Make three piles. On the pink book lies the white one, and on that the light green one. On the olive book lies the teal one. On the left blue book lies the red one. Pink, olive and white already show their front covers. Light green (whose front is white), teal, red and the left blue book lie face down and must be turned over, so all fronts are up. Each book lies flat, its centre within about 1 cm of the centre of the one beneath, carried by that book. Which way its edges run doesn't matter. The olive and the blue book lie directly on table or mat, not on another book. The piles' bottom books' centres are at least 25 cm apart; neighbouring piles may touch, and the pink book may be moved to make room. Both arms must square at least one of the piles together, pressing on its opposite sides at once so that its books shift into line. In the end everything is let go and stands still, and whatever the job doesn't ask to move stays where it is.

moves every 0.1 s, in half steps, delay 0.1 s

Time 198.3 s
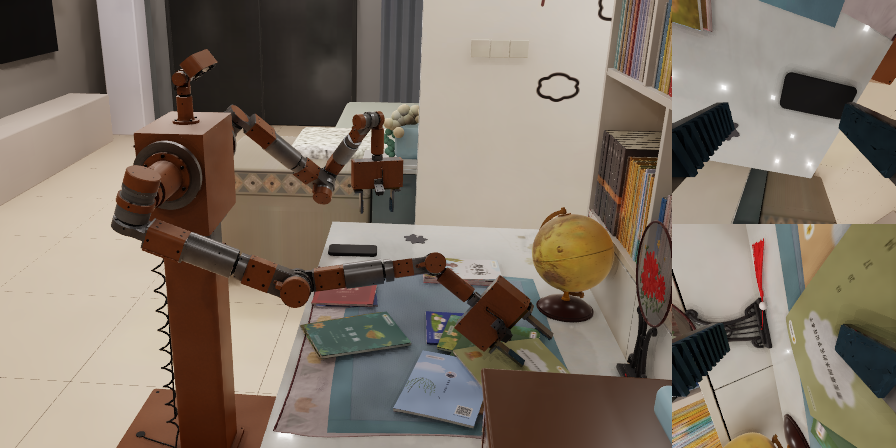C520 R616703600577555468449583522088e482666609 L536684787501600500401501485088e496667821 E500552

R500508500
R500506500
R500506500
R500506500
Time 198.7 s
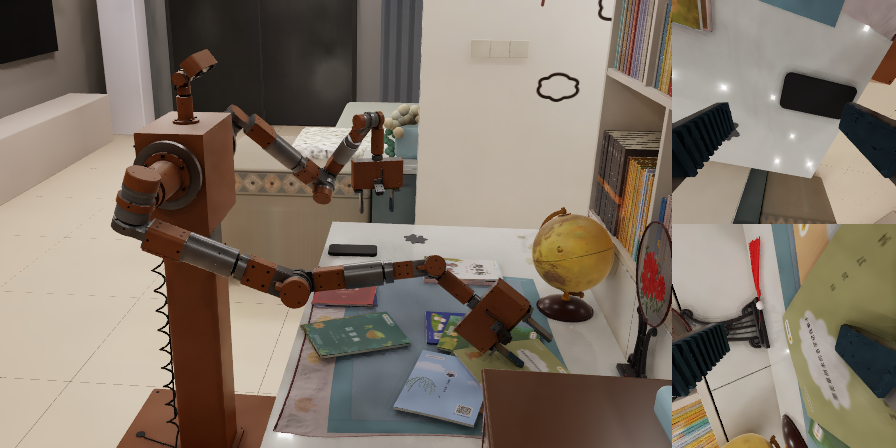C520 R617704600577555468449583522088e482666610 L536684787501600500401501485088e496667821 E500552

R498504500
hold
hold
hold
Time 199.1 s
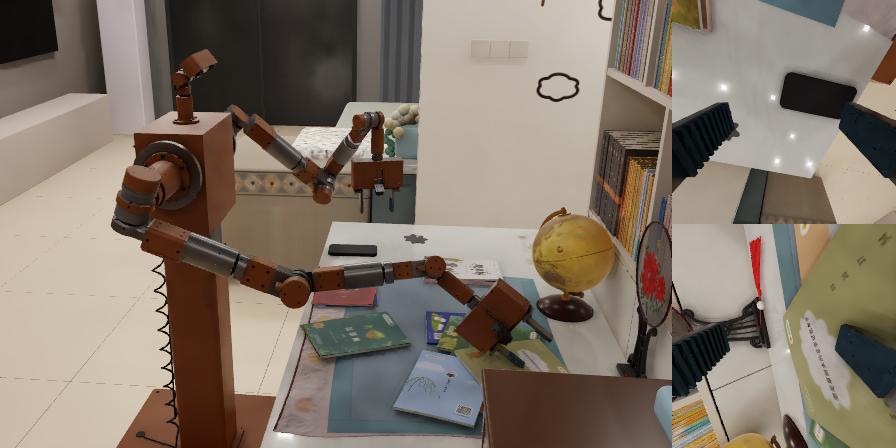C520 R617704600577555468450584522088e482666610 L536684787501600500401501485088e496667821 E500552

R500506500
R500508500
R493506507
R487504514
R489504513
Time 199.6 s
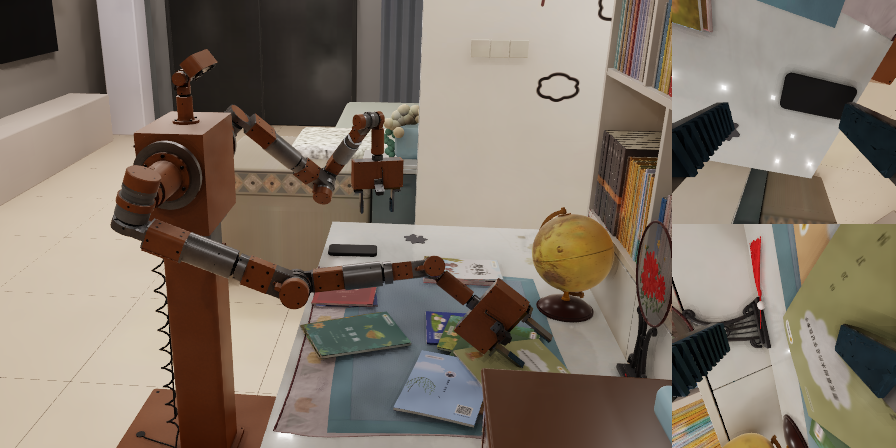C520 R616704601578554468450584522088e481667610 L536684787501600500401501485088e496667820 E500552

R489504513
R489502513
R491502513
R493504511e492510517
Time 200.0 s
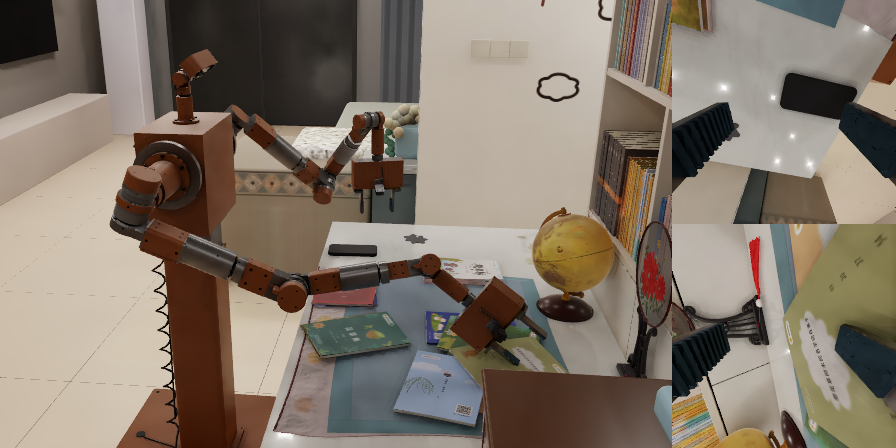C520 R614704603578554468450584521088e480669611 L536684787501600500401501486088e496667820 E500552

R493504511e492510519
R491504513
R493504509
R495504509
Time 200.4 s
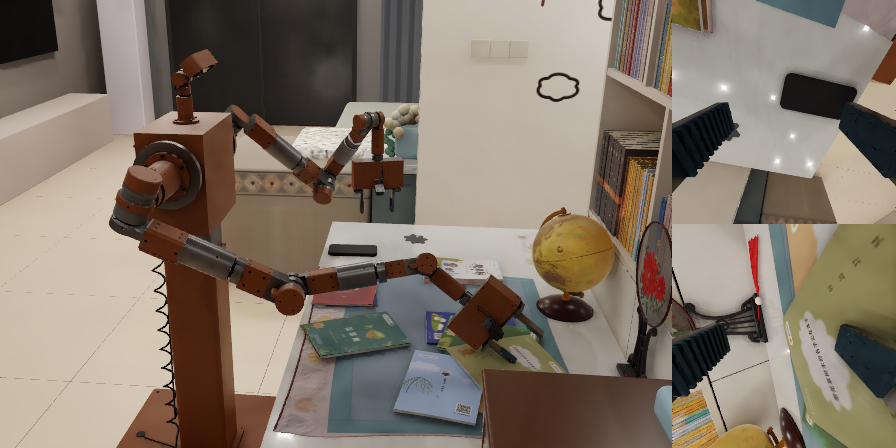C520 R613704605578554468450584521088e478671614 L536684786501600500401501486088e496667820 E500552

R493504507
R493504507
R497504506
R497504506
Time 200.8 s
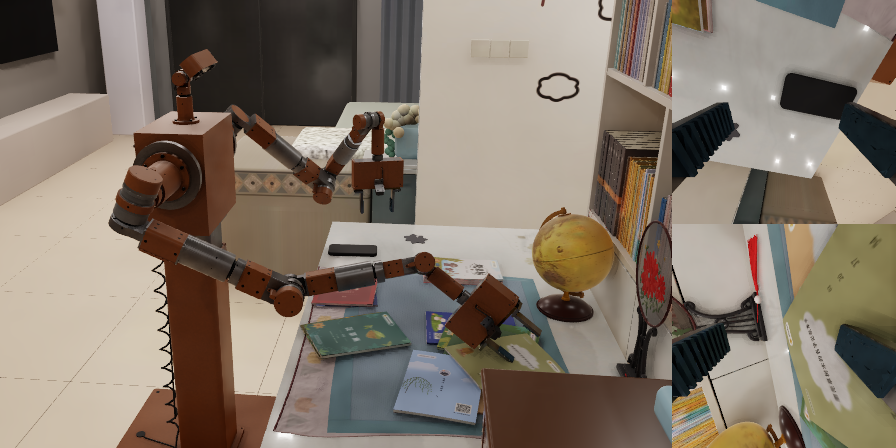C520 R612704606578554468450584521088e477672615 L536684786501600500401501486088e496667820 E500552

R495502507
R493502507
R495504507e492508515
R495504507e494506517
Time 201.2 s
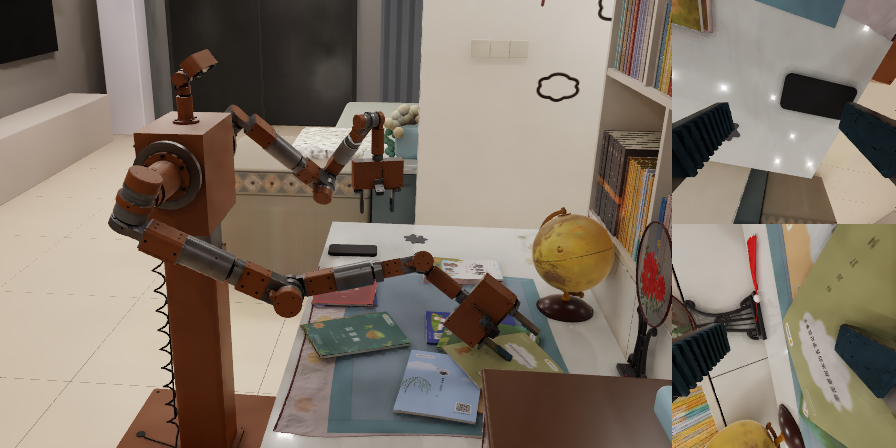C520 R611704607578554468450584521087e477673615 L536684786501600500401501486088e496667820 E500552

R493504509
R495504509
R497504506
R496504504
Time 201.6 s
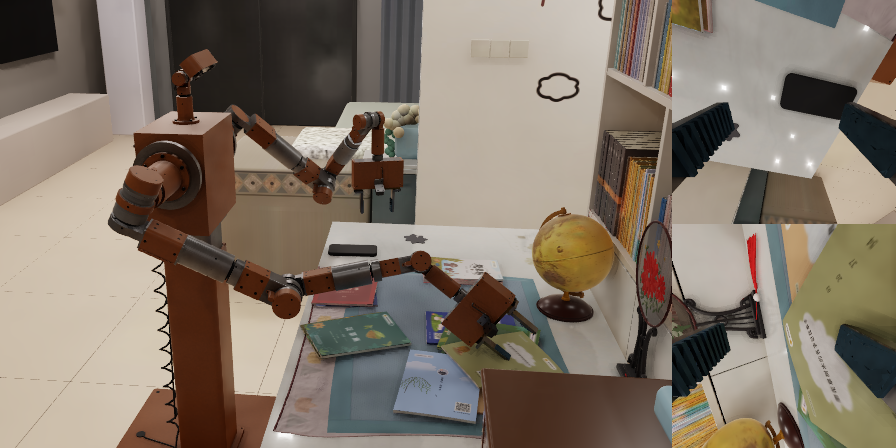C520 R610704608578554468450584521087e476674617 L536684786501600500401501486088e496667820 E500552

R498504502
R498504502
R498504502
hold
R498504502
R498504502
R498504500
hold
R498504502
R498504502
R498504502
R498504502
R498492500
R498480500
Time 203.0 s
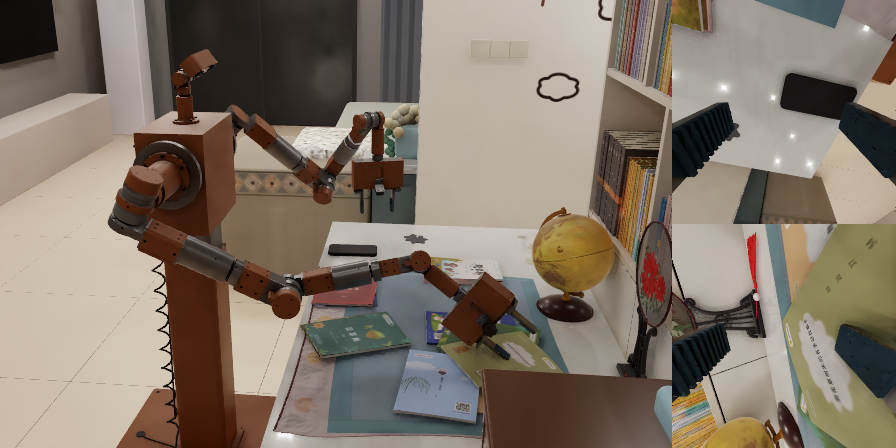C520 R610704609577555468450584522087e476674618 L536684786501600500401501486088e496667820 E500552

R500480502
R492480503
R481484506500500498500
R479484509
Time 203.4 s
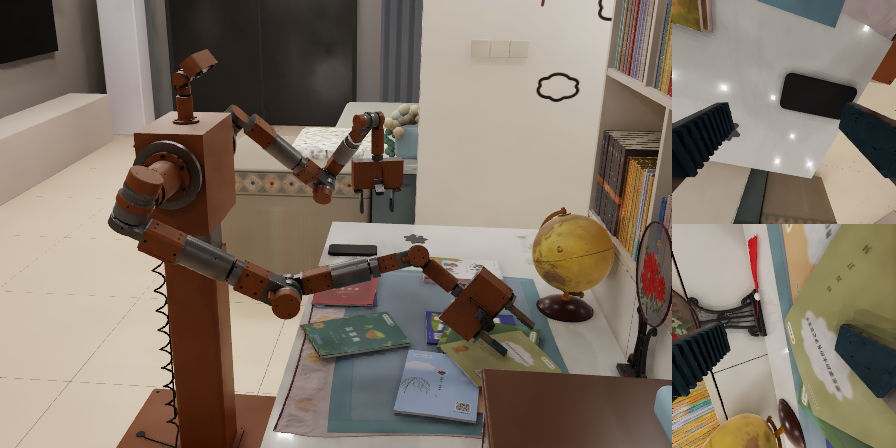C520 R608701610577555468449583522088e475675618 L536684787501600500401501486088e496667820 E500552

R481488506498500498500
R479492507
R475494509500498496500
R475496509
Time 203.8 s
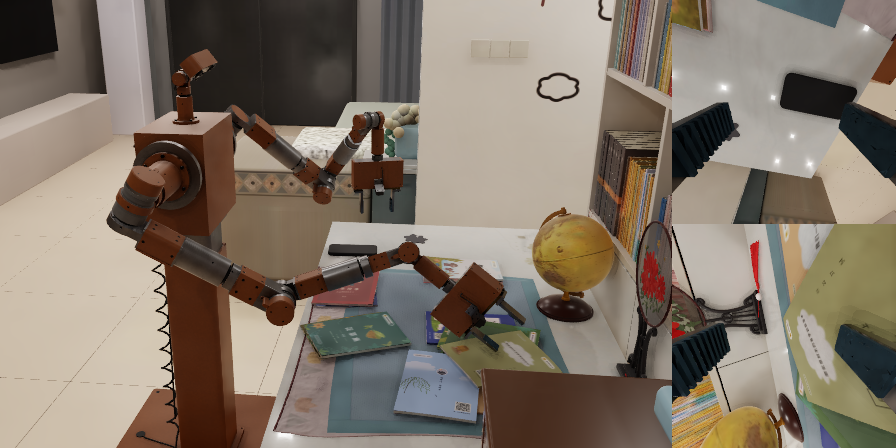C520 R603699611578554468450584521088e472679619 L536684787501600500401501485088e496667820 E500552

R475498507e478522517
R475498509e476522517
R473498511500500498500
R475496509
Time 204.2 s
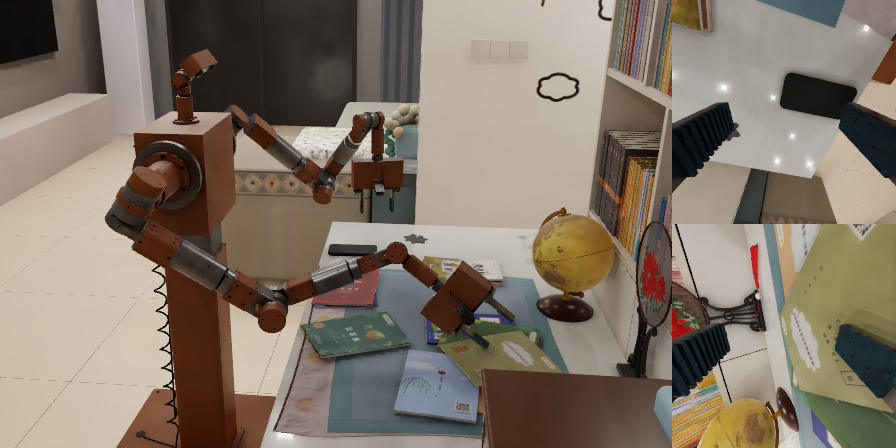C520 R598698613578553468451585521088e467684622 L536684787501600500401501485088e496667820 E500552

R479498507
R479496507500500498500
R475496507
R473496507498500496500
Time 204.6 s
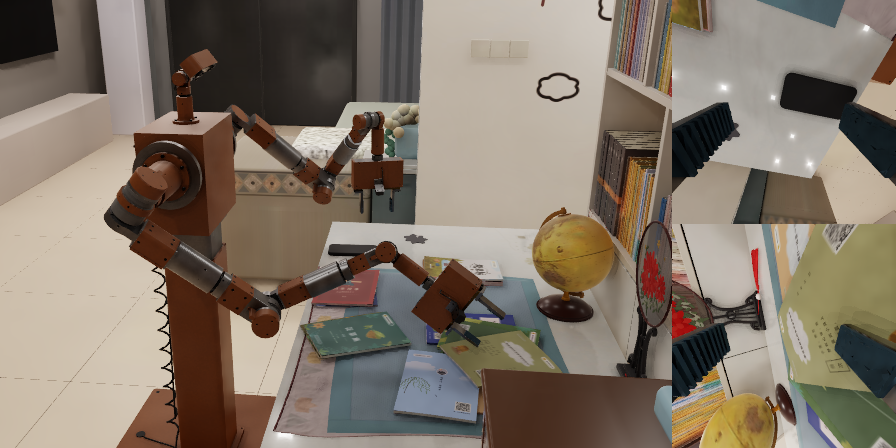C520 R593698615579552468452585521088e463688623 L536684787501600500401501485088e496667820 E500552

R475496509
R475498509
R473496509500498498500
R473496509
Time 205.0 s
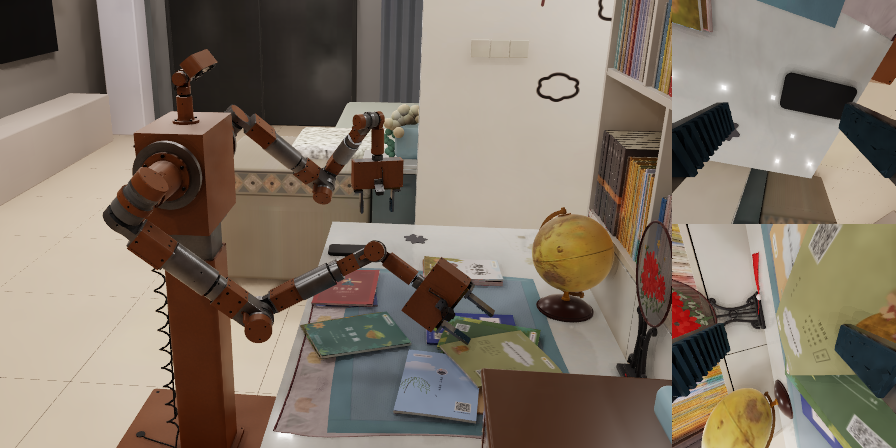C520 R587697617580551468453586520088e458692624 L536684787501600500401501485088e496667820 E500552

R479498507
R479496507500500498500
R475496507
R475496509500500498500
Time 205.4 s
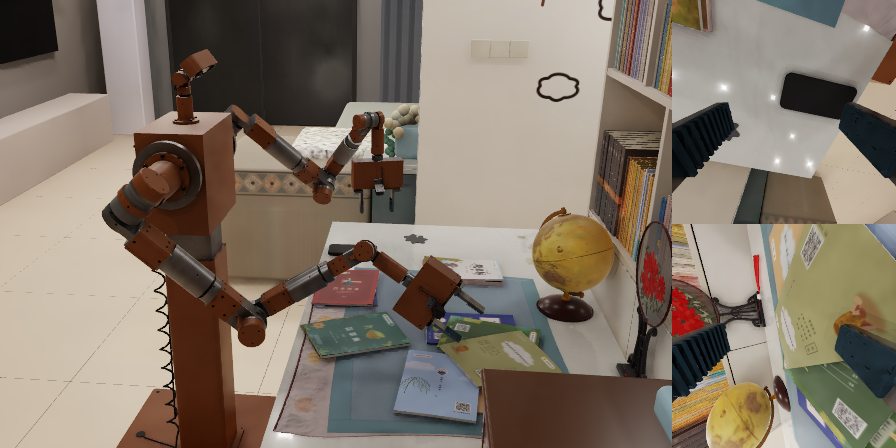C520 R582696618581550468454587519088e454695625 L536684787501600500401501485088e496667820 E500552

R475496509
R475496509498500498500
R475496507
R475496507500498498500
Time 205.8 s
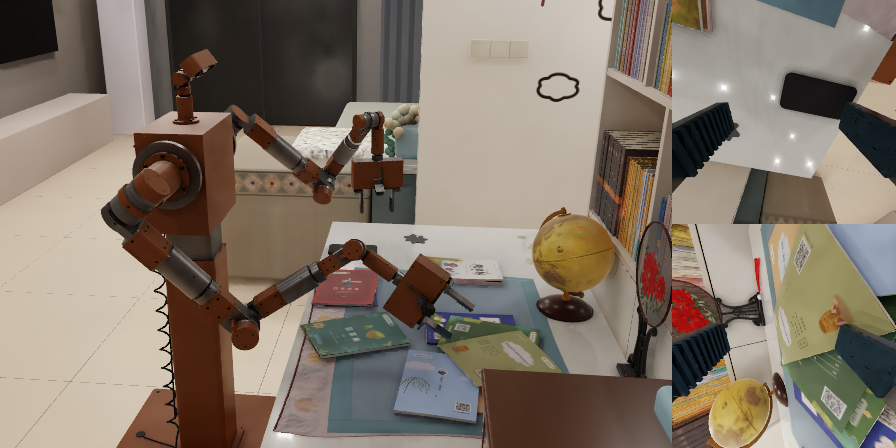C520 R576696620581548467455587518088e449697626 L536684787501600500401501485088e496667820 E500552

R479496507
R479498507500500498500
R481498506
R483498506
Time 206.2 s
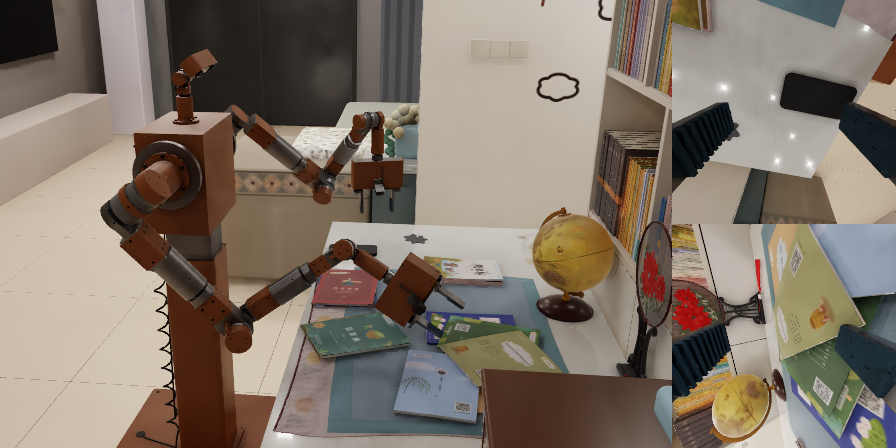C520 R571695622582547468456588518088e445700627 L536684787501600500401501485088e496667820 E500552

R484498504500500498500
R486498504
R486498504
R488496503
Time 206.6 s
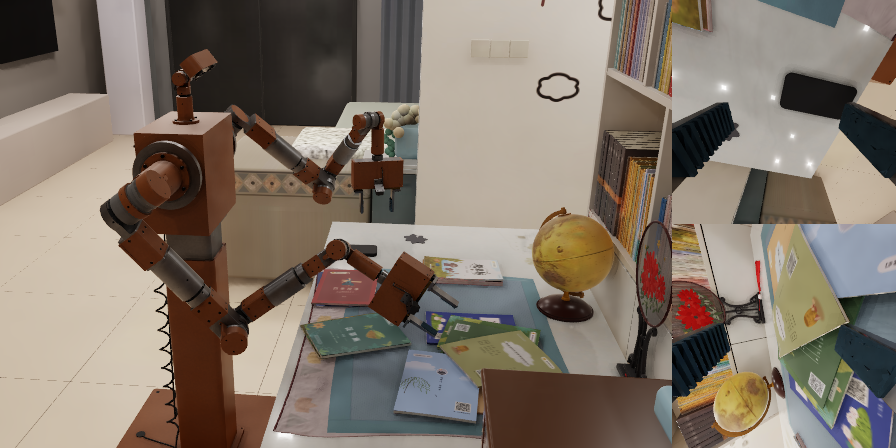C520 R568695623582547468457588518088e443701628 L536684787501600500401501485088e496667820 E500552

R491496505
R492498503498500498500
R492498503
R492498503
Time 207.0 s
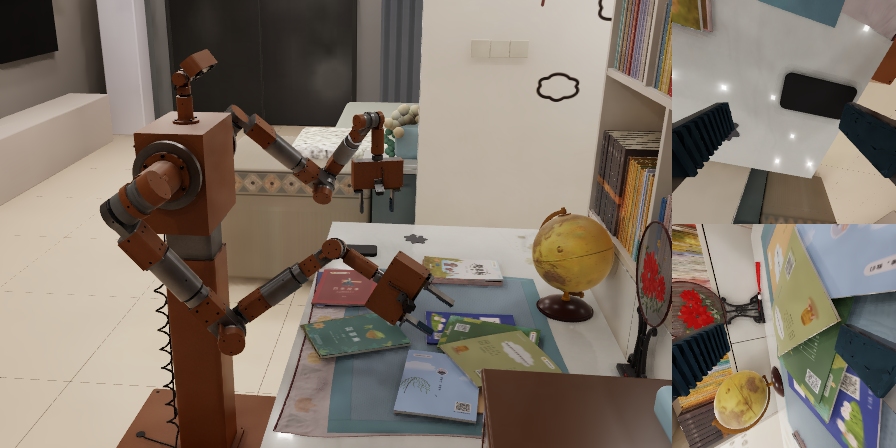C520 R566695623582546467457589517088e441702629 L536684787501600500401501485088e496667820 E500552

R492498501
R492498501
R494498503
R494498503
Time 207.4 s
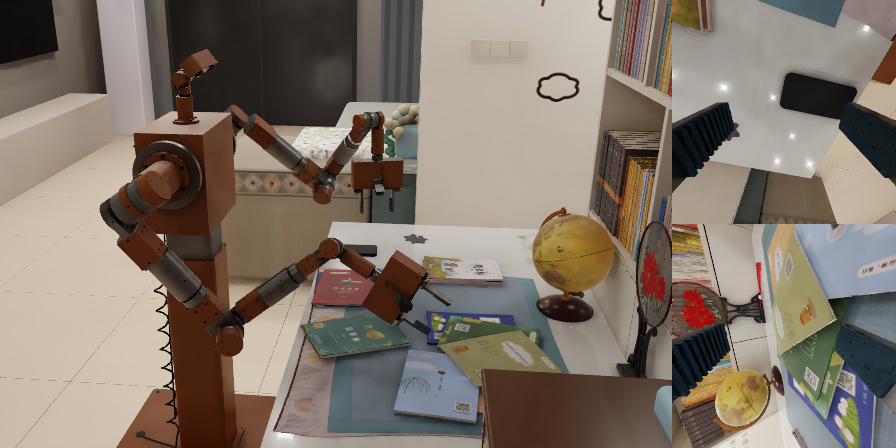C520 R565694624583546467457589517088e440703629 L536684787501600500401501485088e496667820 E500552

R492498503
R492498503
R494498501500500498500
R494498501
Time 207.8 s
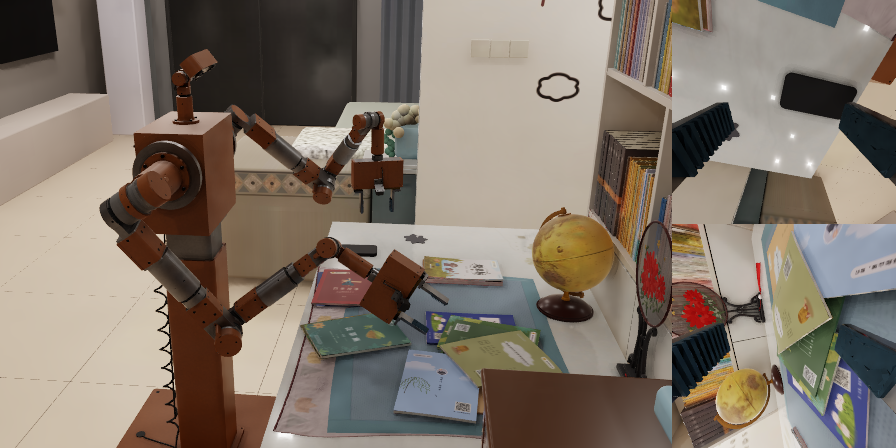C520 R563694624583546467457589517088e439703629 L536684787501600500401501485088e496667820 E500552

R492498503
R494498503
hold
hold
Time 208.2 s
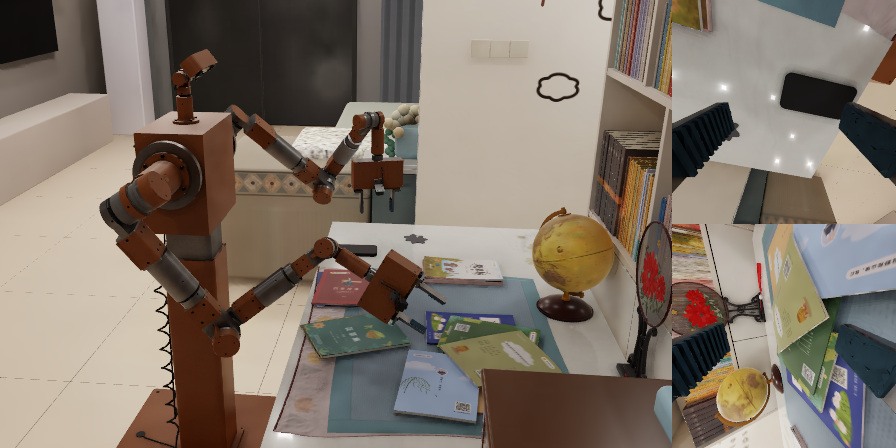C520 R562694625583545467458589517088e437703629 L536684787501600500401501485088e496667820 E500552

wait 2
L505502491498500498500e500502498
L522508465495504495500e504502485
L542516429493508489500e510504467
L559522397490512485500e515506452
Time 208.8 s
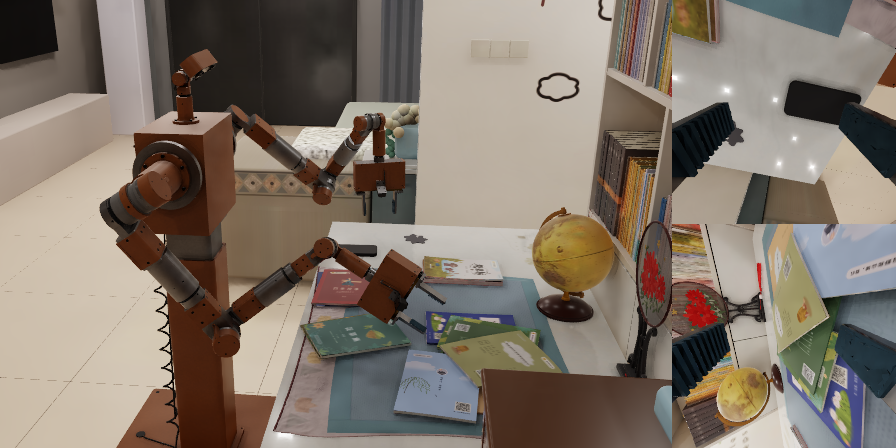C520 R562694625583545468458589517088e437703629 L540685781504600497401504487088e496668818 E500552

L570524369488516481500e517504438
L576522350489520475500e518504429
L578516336489522471500e517502422
L575508324488526467500e515498418
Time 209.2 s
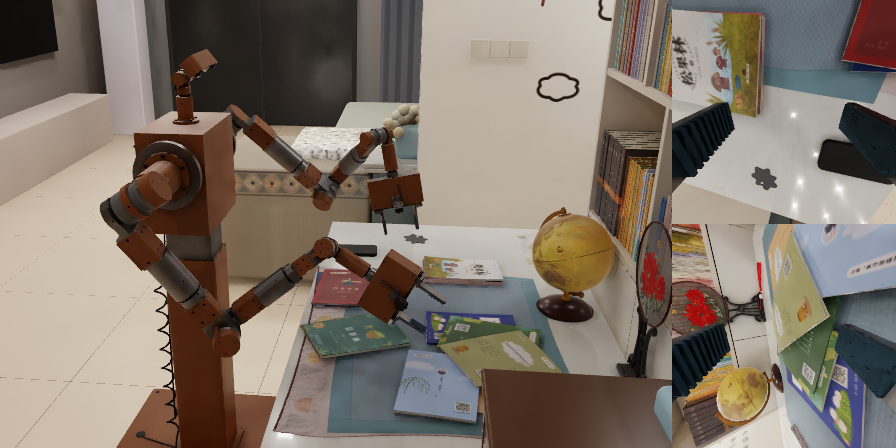C520 R562694625583545468458589517088e438703630 L556690752520597487402520498088e500668805 E500552

L566498317492530463500e513496416
L552490321494530462500e511494416
L541480330494530464500e507492421
L529474346496528466500e504490429
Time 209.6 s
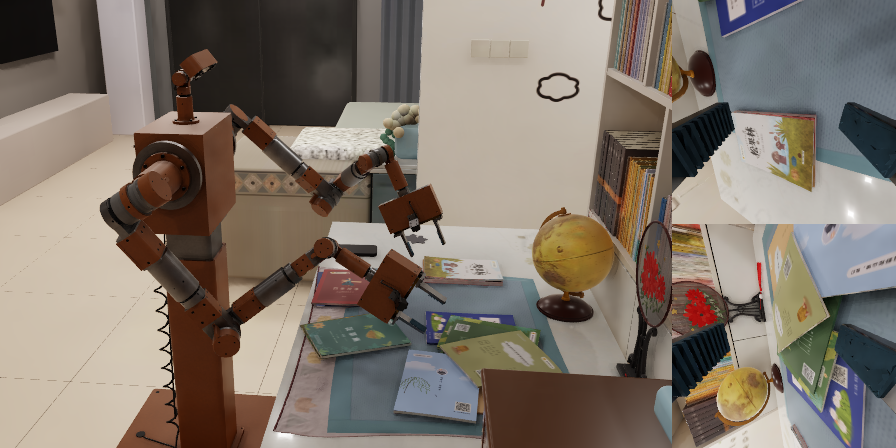C520 R562694625583545468458589517088e438703630 L570689714543587474413547516088e502667788 E500552

L517472369497524470500e501490441
L507478405498520478500e499494460
L500486444498512486500e499496476
L498496480500504496500e499498492
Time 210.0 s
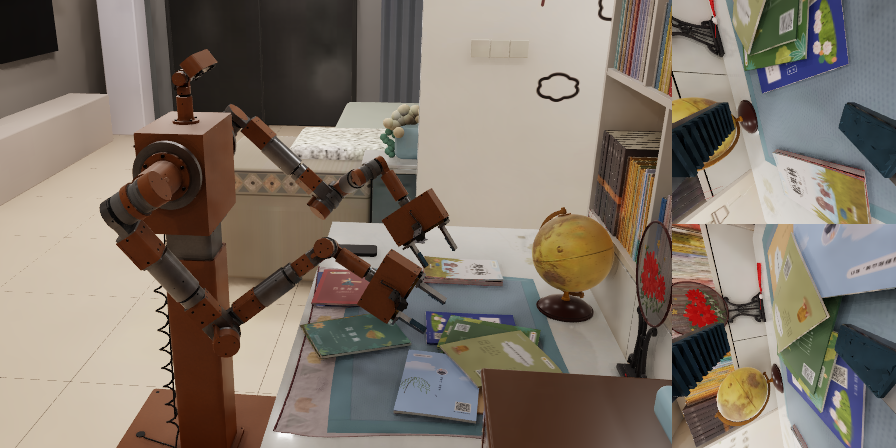C520 R562694625583545467458589517088e438703629 L574684689554576464428564528088e503666776 E500552

hold
hold
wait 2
L505500491500500498500e500500496
L517506470497502494500e498498484
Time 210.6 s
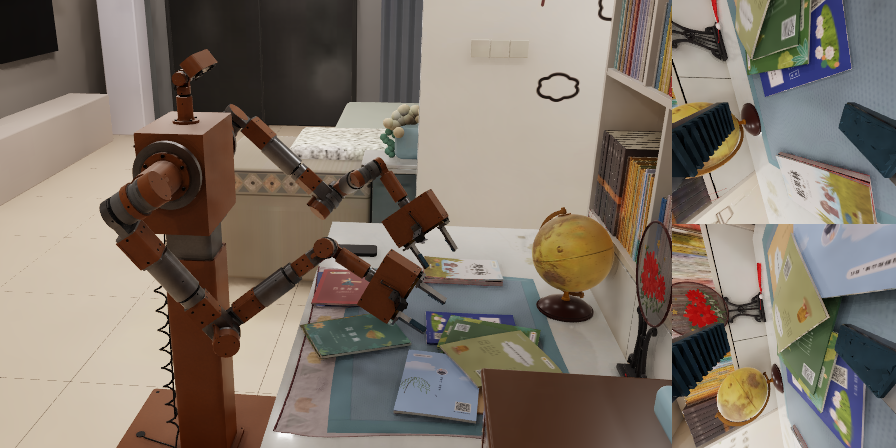C520 R562694625583545467458589517088e437703629 L574683687554576463430565529088e503665775 E500552

L530512444495506493500e497496470
L537518423495510489500e495494456
L542522411494512485500e492492449
L541526405494512485500e491490443
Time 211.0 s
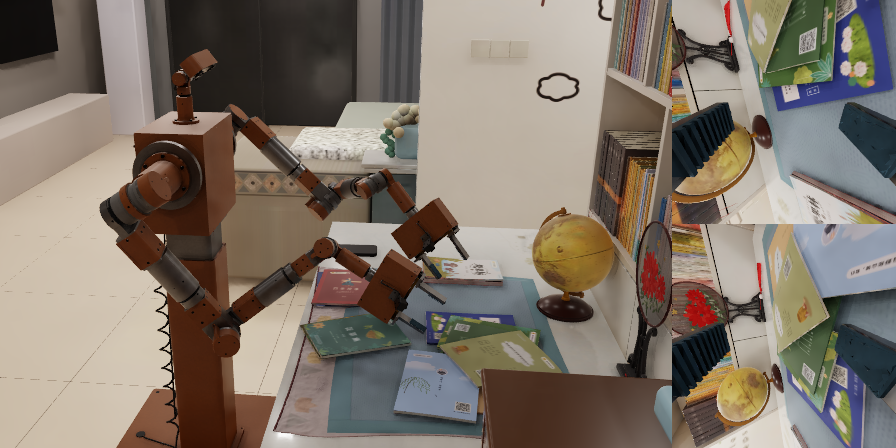C520 R562694625583545467458589517088e438703629 L581686674558569457437571530088e502664768 E500552

L537526403494514483500e489488439
L527522406496516480500e487488441
L519522419498514482500e488486447
L510518432498514486500e489486453
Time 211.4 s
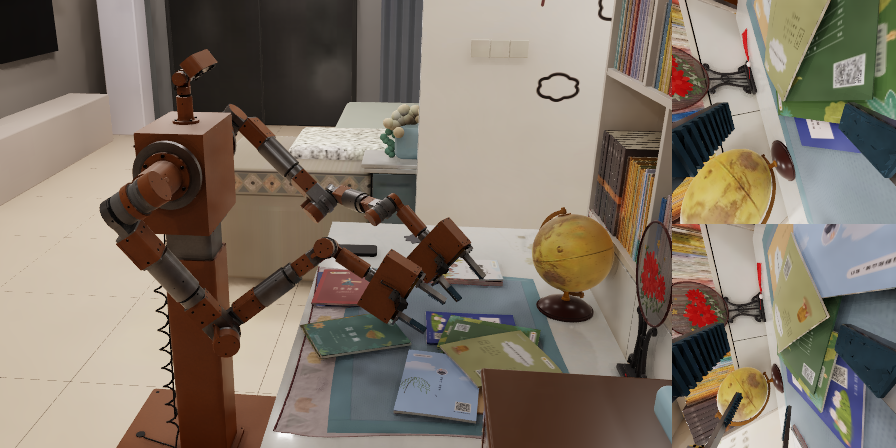C520 R562694625583545468458589517088e438703629 L589691653562559448451581533088e499662756 E500552

L504514449501512490500e490490465
L501508470501506494500e494494479
L499502490e497498492
hold
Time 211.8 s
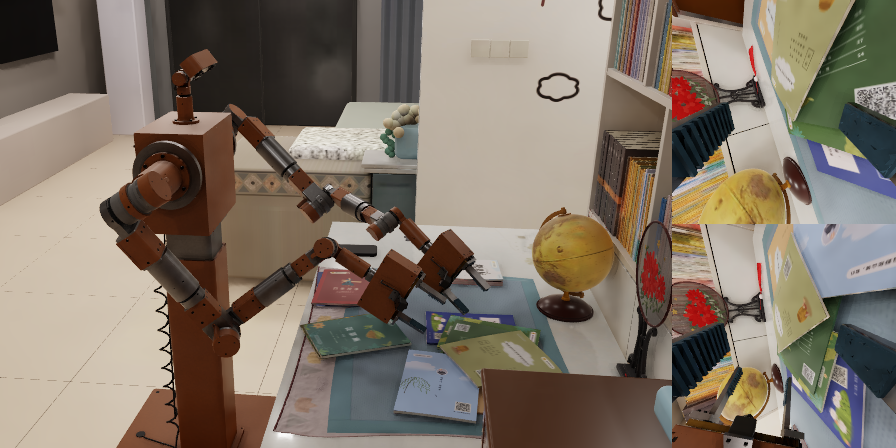C520 R562694625583545467458589517088e438703629 L590693644562554444459584536088e498660749 E500552

hold
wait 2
R511498495500498500500 L500512500
R523496491500496502500 L500524500
R525494489 L500528500
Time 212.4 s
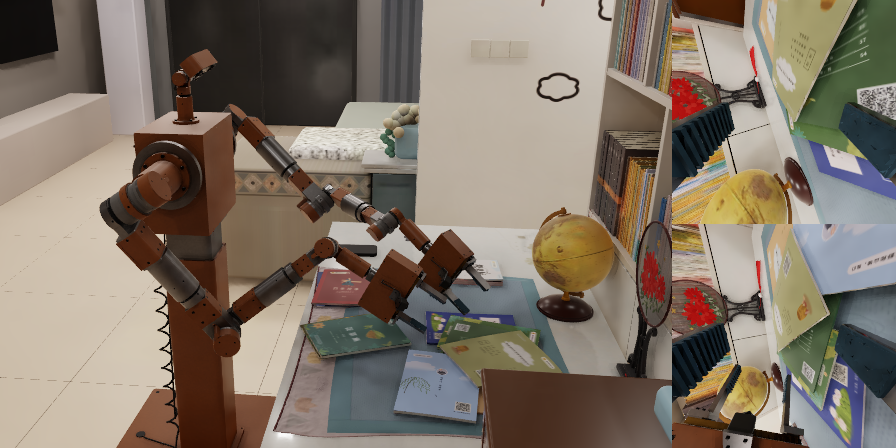C520 R563694625583546469457589517088e438703629 L590694644562554444460584536088e497660749 E500552

R525492489500498502500 L500528500e480522486
R525494489500496504500 L500526500e478522486
R525492489 L498526498
R521494490500498502500 L498522498
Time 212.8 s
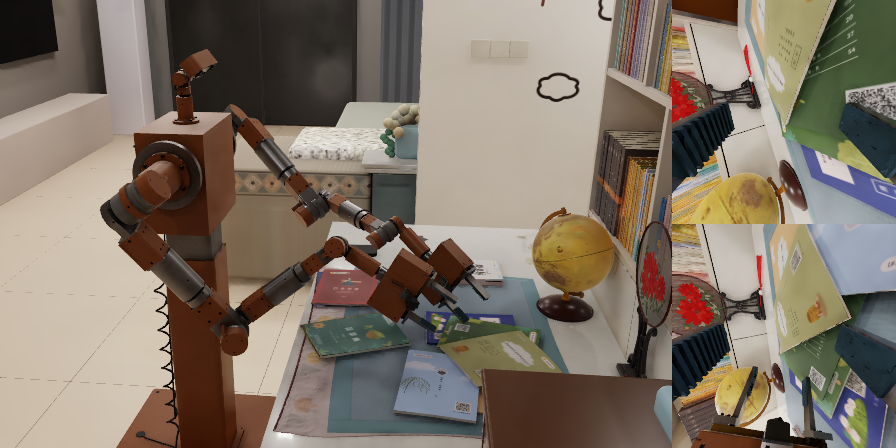C520 R569693623583547471455588516088e444701627 L591700644563554444460584537088e494663747 E500552

R521498494 L500514500
R525498491 L500510500
R525500491500498502500 L500508500
R527500491 L500508500
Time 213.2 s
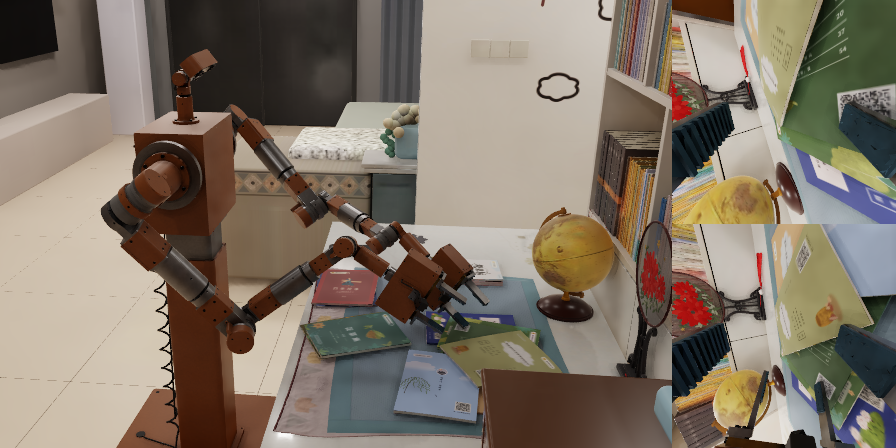C520 R573693621583549472454587516088e448699625 L590703644562554444460584537088e494664746 E500552

R527500491 L500508500
R525500493500498502500 L500508500
R521500494 L500508500
R521500492 L498504500
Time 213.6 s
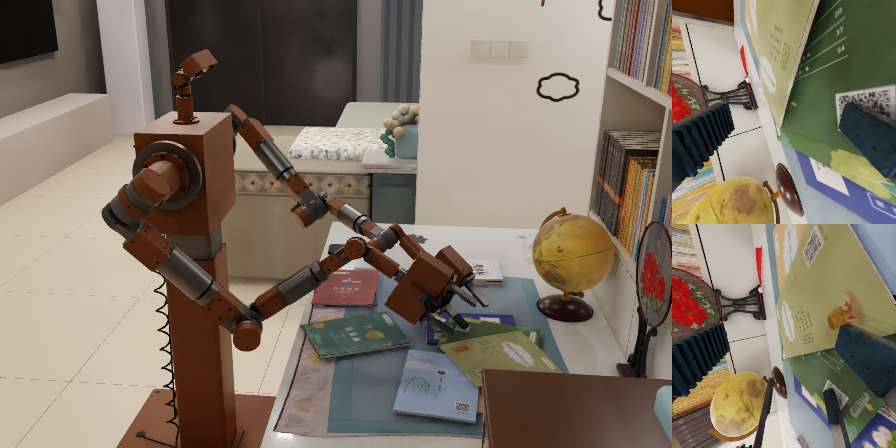C520 R579693620582550473453587516088e452696623 L591704643563553443461585537088e493664746 E500552

R525500491500498502500 L498502500
R527500491
R527500491500498500500
R525502493
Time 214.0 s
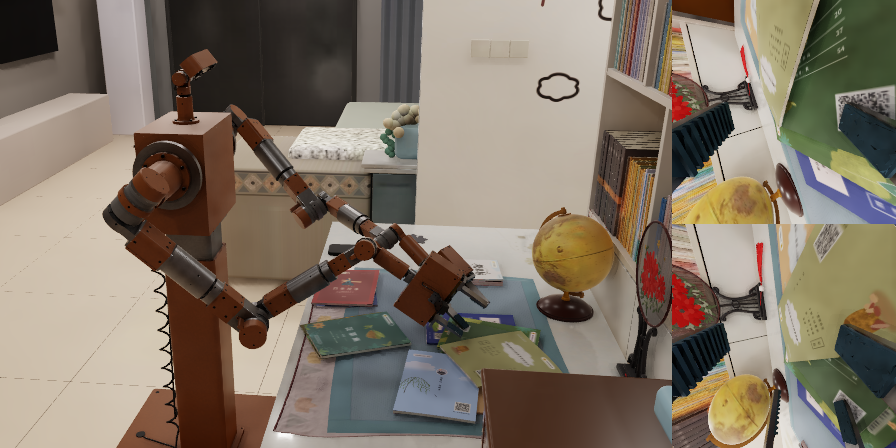C520 R584693618582551474452586515088e456694622 L591704643563553443461585536088e493664746 E500552

R525500491500498502500
R521500494
R521498492
R525500491500498502500
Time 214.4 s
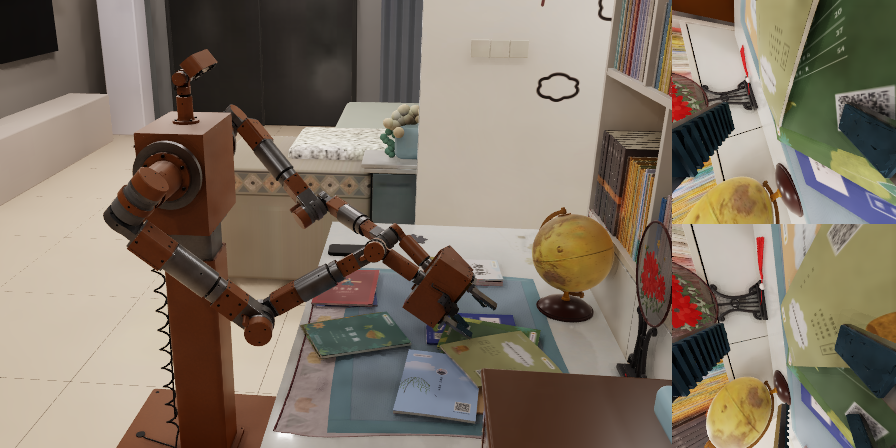C520 R590693617582551476451586515088e460691620 L591704643563553443461585536088e493664746 E500552

R527500491
R527500491
R525500493500498502500
R523500493
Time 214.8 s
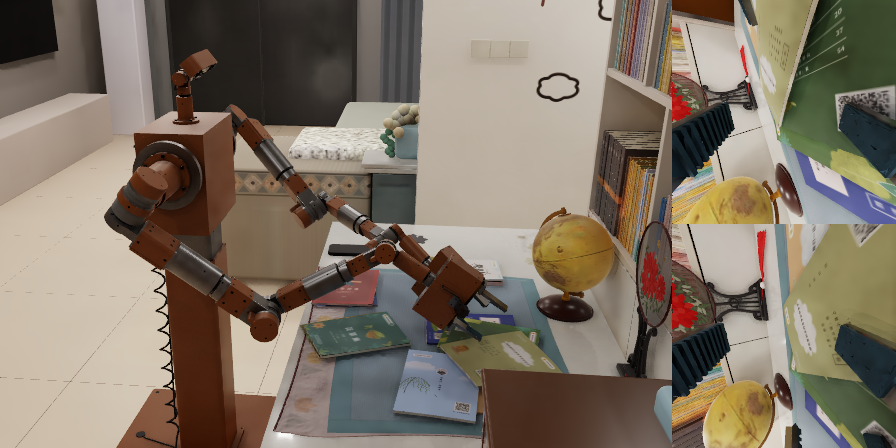C520 R595694615582552477450585514088e464688618 L591704643563553443461585536088e493664746 E500552

R521498492
R511498495
R512500497500498502500
R516500496
